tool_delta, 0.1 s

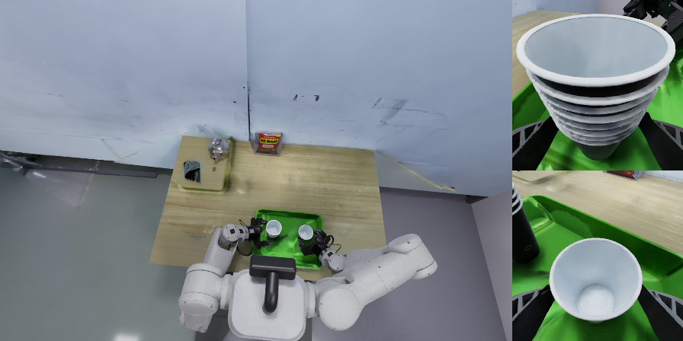R 266 1257 250, -38 63 68, 87 -1 50, 81. L 100 1255 262, 82 55 19, 22 0 -98, 81. Camera 1319, 2 90 43, 100 -2 0

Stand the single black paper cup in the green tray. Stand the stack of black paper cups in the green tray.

R501499499500500500501 L499500498500500500501
